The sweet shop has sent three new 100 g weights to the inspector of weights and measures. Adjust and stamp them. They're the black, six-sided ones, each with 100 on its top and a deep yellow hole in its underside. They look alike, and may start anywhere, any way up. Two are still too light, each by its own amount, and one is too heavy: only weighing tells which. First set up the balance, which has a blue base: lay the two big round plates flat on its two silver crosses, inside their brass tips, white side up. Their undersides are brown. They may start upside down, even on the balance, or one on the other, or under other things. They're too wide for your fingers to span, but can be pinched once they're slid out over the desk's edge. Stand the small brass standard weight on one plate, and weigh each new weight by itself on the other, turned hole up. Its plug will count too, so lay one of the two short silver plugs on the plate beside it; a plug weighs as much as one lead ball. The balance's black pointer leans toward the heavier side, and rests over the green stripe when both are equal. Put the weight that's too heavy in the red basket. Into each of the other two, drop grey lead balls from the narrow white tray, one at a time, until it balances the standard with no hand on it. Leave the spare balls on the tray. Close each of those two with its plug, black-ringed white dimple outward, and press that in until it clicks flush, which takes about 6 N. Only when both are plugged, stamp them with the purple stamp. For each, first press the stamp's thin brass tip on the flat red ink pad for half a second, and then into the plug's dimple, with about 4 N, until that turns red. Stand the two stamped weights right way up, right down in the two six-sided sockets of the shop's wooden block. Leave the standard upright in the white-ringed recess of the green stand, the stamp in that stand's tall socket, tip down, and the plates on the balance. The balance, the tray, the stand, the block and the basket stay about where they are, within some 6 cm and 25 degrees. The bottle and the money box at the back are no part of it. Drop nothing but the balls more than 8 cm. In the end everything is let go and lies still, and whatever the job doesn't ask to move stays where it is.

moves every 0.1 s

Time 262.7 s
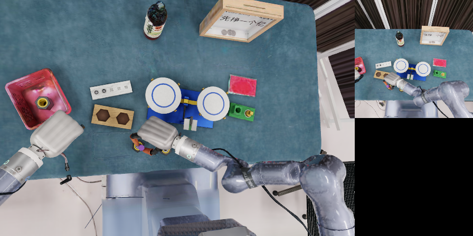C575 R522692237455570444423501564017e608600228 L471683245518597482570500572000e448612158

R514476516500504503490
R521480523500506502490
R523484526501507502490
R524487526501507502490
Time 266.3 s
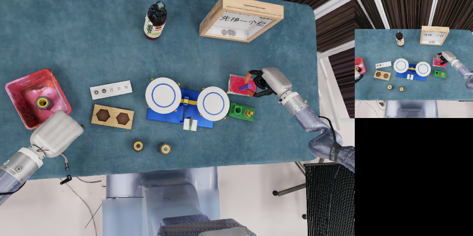C575 R616692290430570483477501597017e661600216 L471683245518597482570500572000e448612158

R507513507501502500490
R506513508501502501490
R507514507500502500490
R505511505
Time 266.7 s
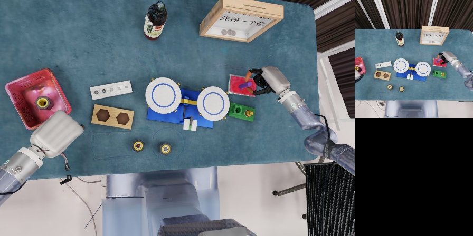C575 R619697293430570485480501598017e659606216 L471683245518597482570500572000e448612158

R503508505501501500490
R502507504
R501504502
R501503502500501500490
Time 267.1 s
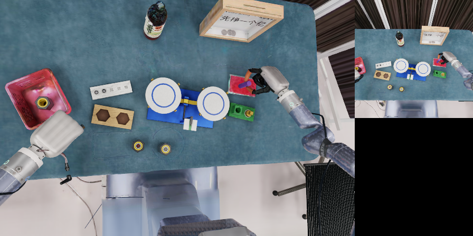C575 R620700294430570486481501598017e658609216 L471683245518597482570500572000e448612158

R501505502
R500506502
R500506501
R500503501
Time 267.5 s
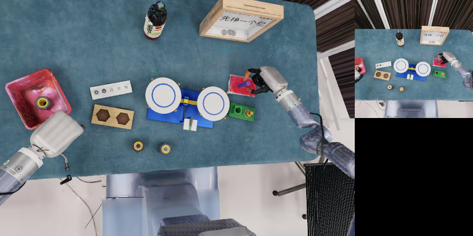C575 R620702294430570486482501598017e657611217 L471683245518597482570500572000e448612158

hold
hold
R499498500
R499498500
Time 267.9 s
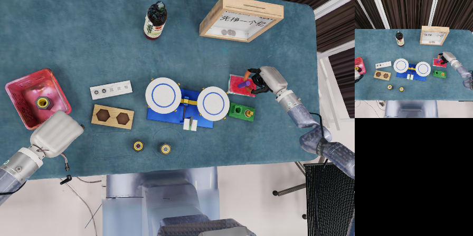C575 R620702294430570486482501598017e657612217 L471683245518597482570500572000e448612158

R499499500
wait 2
R500502500
R500506500
R500507500
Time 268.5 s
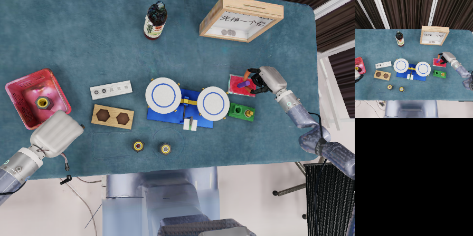C575 R620703295430570487482500598017e657612217 L471683245518597482570500572000e448612158

R500506499
R500505499
R501504498
R501504497
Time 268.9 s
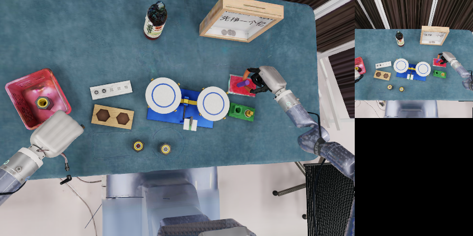C575 R620703295429569487482499598017e657613216 L471683245518597482570500572000e448612158

R501504497
R501504497
R501504497
R501504497
R501504497
R501504497
R501503498
R500500500500500500490
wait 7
R499493497499499500490
R499486494499498499490
R494477484500493499490
R488471476500489500490
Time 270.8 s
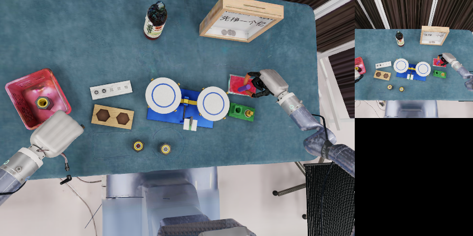C575 R618699289432570480475502597017e659606216 L471683245518597482570500572000e448612158

R487475472500487500490
R488479473500487500490
R488482474500488500490
R486482474501488501490
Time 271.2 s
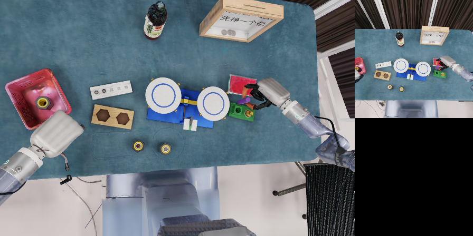C575 R614692276437570467457504590017e662597215 L471683245518597482570500572000e448612158

R484482474501488501490
R484483473500488501490
R480484475500488501490
R477485476501488500490
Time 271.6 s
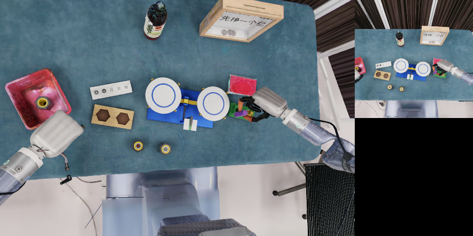C575 R607687264443570456442504582017e661591214 L471683245518597482570500572000e448612158

R475485477501489501490
R473487480500489501490
R471490482500489501490
R469491482500489501490
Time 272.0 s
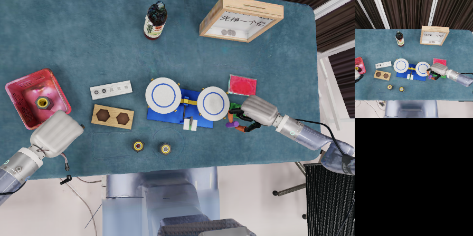C575 R597684254451570448430504571017e659587215 L471683245518597482570500572000e448612158

R467493484500489501490
R465495486501489501490
R464496486501489502490e490503508
R463496487500489502490
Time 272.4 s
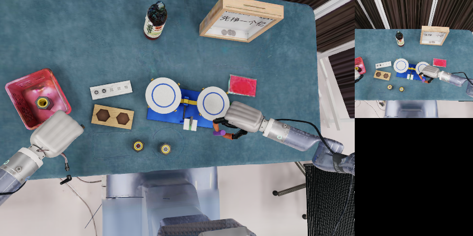C575 R584683248459570441420504560017e654587218 L471683245518597482570500572000e448612158

R463496489500489501490
R462496490501489501490
R476496495501493502490
R476497495500493502490
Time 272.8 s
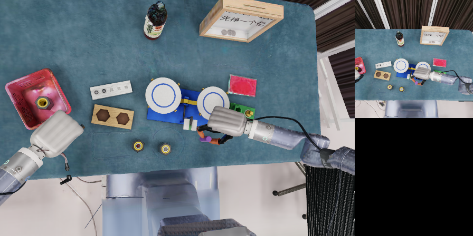C575 R573682243466569436413503549017e648588222 L471683245518597482570500572000e448612158

R469498494501490501490
R461497491501488501490
R462500491501487501490
R463503490501486501490
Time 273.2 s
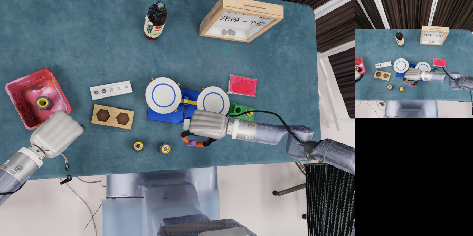C575 R559683239477569432406502534017e638590226 L471683245518597482570500572000e448612158

R467504490501487501490
R480501494501493501490
R485504495501494501490
R484507496500494501490
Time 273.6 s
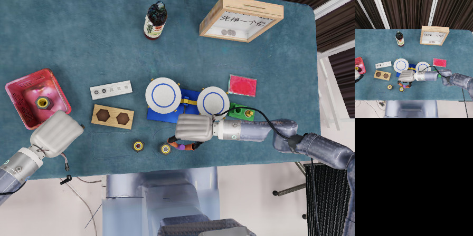C575 R551685237485570430403502523017e629593229 L471683245518597482570500572000e448612158

R483507494500493501490
R486506495500494501490
R489504496500496501490
R491503497500497501490
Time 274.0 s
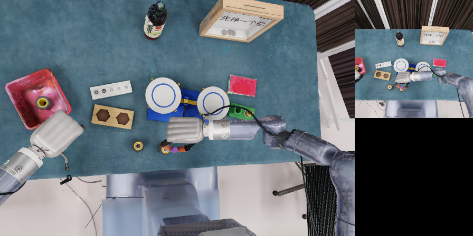C575 R547688235489570429401501517017e624597230 L471683245518597482570500572000e448612158

R493502498
R494503499500498501490
R495504499
R495504499500498501490
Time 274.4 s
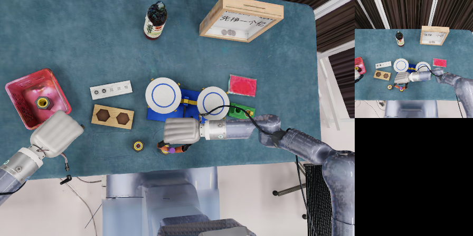C575 R546691234491570429401501514017e622600230 L471683245518597482570500572000e448612158

R496502499
R497500500
R497498500
R497497500
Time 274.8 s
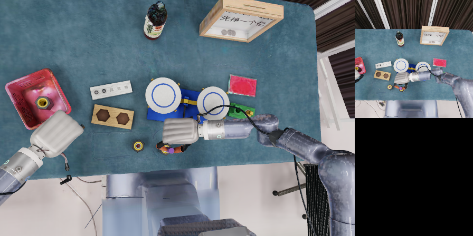C575 R545692234491570429401501513017e621601230 L471683245518597482570500572000e448612158

R498497500
R498497500
R498498500
R498498500
R499499500
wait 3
R500502500501500500490
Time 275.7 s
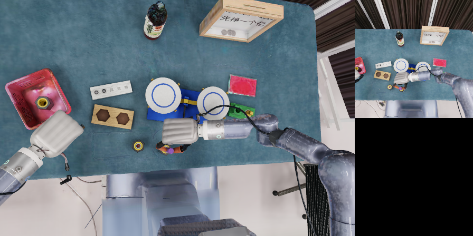C575 R545691234491570429401500513017e621601230 L471683245518597482570500572000e448612158

R500505500
R500506499
R500506500
R500505500
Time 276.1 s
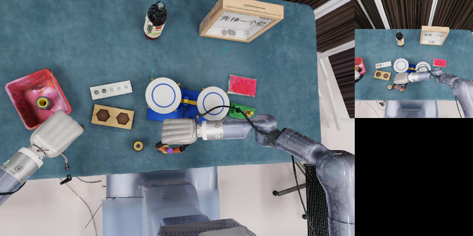C575 R544693234491570429401500513017e621602230 L471683245518597482570500572000e448612158

R501506500
R501504500
R501502500
hold
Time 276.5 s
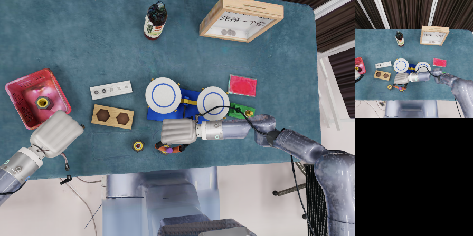C575 R545694234491570429401500513017e621603230 L471683245518597482570500572000e448612158

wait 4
R500502500
R500502500
hold
hold
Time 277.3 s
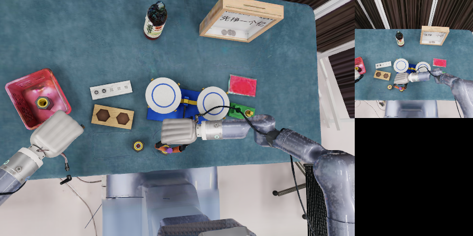C575 R544694234491570429401500513017e621604229 L471683245518597482570500572000e448612158

R500505500
R500505499
R501503499
R502502499
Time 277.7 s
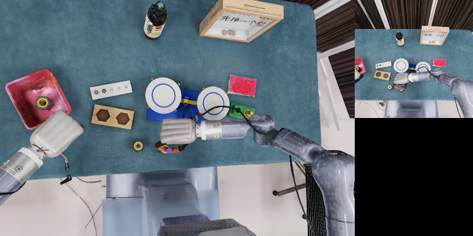C575 R544695234490570429401499513017e621605229 L471683245518597482570500572000e448612158

R502502499
R501502500
R501502500
R501502499
R500500500
hold
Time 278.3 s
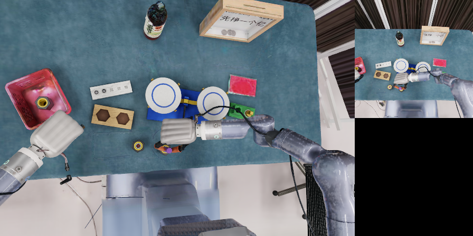C575 R544695234490570429401500513017e621604229 L471683245518597482570500572000e448612158

hold
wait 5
R501493500
R502486500
R510475504500504501490
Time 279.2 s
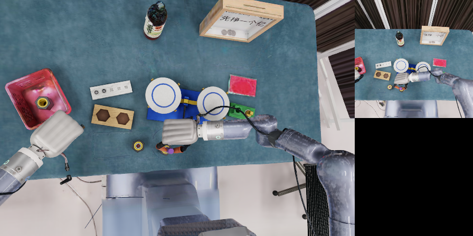C575 R546692233491570430401501514017e622601229 L471683245518597482570500572000e448612158

R519469507500507501490
R527476511500510501490
R530484512501512501490
R532488511500512501490
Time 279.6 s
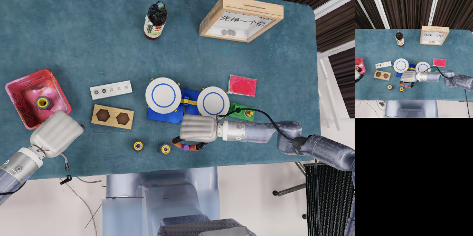C575 R558685237482571432404502527017e634592228 L471683245518597482570500572000e448612158

R532490512499512502490
R533494513500511501490
R533497512500511501490
R519497508500507501490
